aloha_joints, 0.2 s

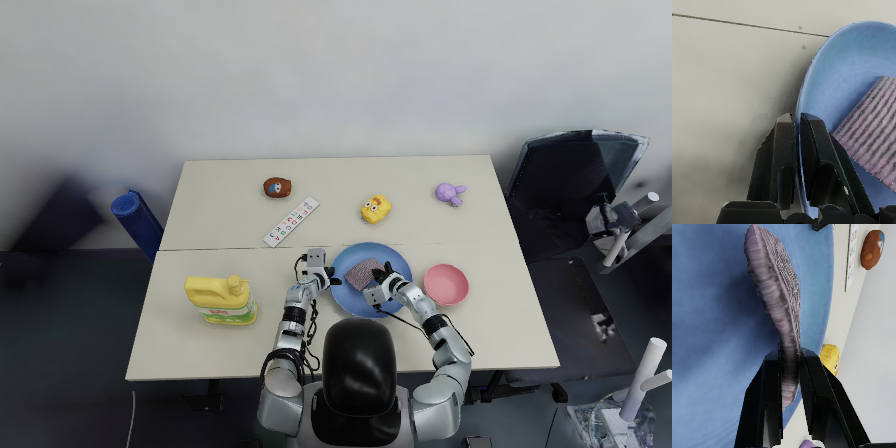R joints -54 -33 42 31 -41 -11 27, 411 -63 58, 63 48 -61, 51 33 79, 10. L joints -54 10 0 40 -33 43 0, 429 69 31, 69 -35 -64, -12 -92 37, 4. Camera -103 40 1098, 55 2 -84, 5 -100 1
[-0.942, 0.170, 0.001, 0.698, -0.580, 0.745, 0.005, 0.05, -0.950, -0.578, 0.727, 0.534, -0.717, -0.187, 0.465, 0.12]

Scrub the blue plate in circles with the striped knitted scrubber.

[-0.942, 0.170, 0.001, 0.698, -0.580, 0.745, 0.005, 0.00, -0.903, -0.571, 0.735, 0.410, -0.741, -0.105, 0.503, 0.00]
